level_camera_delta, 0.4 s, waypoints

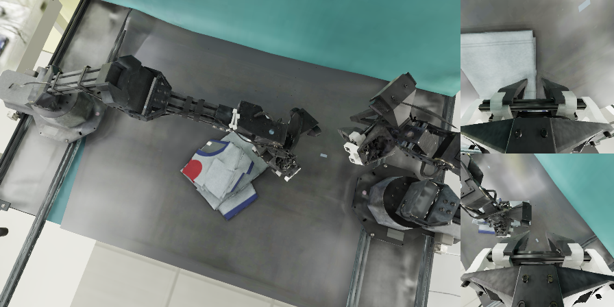R 267 591 204, -40 79 48, 76 -1 65, 36. L 122 782 158, 8 99 -7, 65 -10 -75, 32. Camera 804, 1 97 23, 100 -1 0

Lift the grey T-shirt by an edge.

R500500500500500500499 L498494501500500500488
